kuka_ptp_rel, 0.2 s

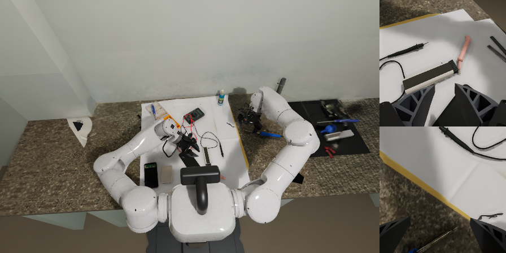R joints 30 -47 -55 -71 33 -30 72, 467 -324 117, -11 14 -98, 79 62 0, 77. L joints 28 -49 -18 -99 -26 26 -66, 343 -25 84, -22 -63 -74, -94 33 -1, 37. Camera -163 39 1138, 55 -3 -84, -6 -100 -1

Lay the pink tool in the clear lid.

R: PTP_REL {A1 4.13, A2 3.19, A3 -1.58, A4 -7.21, A5 -7.43, A6 -3.01, A7 -2.40}
R: GRIP(77.6)
L: PTP_REL {A1 -0.68, A2 -8.73, A3 1.82, A4 3.79, A5 4.55, A6 -4.28, A7 -6.59}
L: GRIP(37.6)
